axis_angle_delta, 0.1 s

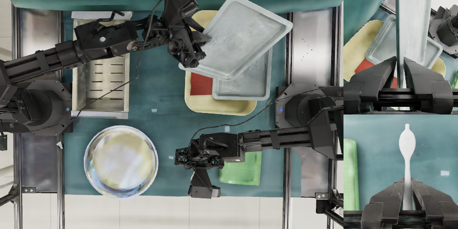R -190 -78 89, -50 4 -87, 7 100 0, 7. L 187 -80 289, 19 -82 -55, -86 -41 31, 7. Camera 3 -3 859, -2 1 -100, 2 -100 -1

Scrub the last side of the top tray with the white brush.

right position: -1.6 1.1 -4.8; rotation: 0.14 0.99 0.00 8.3; gripper: 0.0
left gripper: 0.0
